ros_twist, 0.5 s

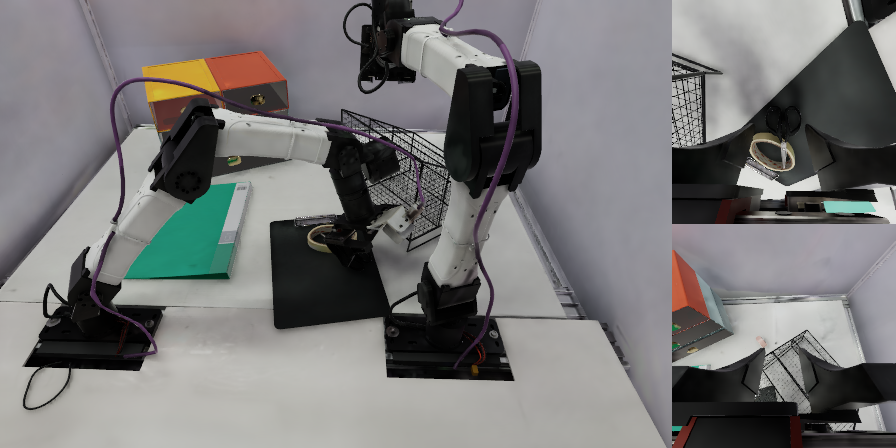R 440 -209 301, 91 -3 -42, -4 -100 0, 56. L 184 -159 36, -18 -31 -93, -84 54 -2, 80. Camera -437 -137 637, 76 3 -65, 4 -100 0

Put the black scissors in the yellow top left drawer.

right_twist: {linear: {x: 0.000, y: 0.000, z: 0.000}, angular: {x: 0.00, y: 0.00, z: 0.00}}
right_gripper: {position: 0.056}
left_twist: {linear: {x: -0.002, y: 0.000, z: 0.000}, angular: {x: 0.00, y: 0.00, z: 0.01}}
left_gripper: {position: 0.028}
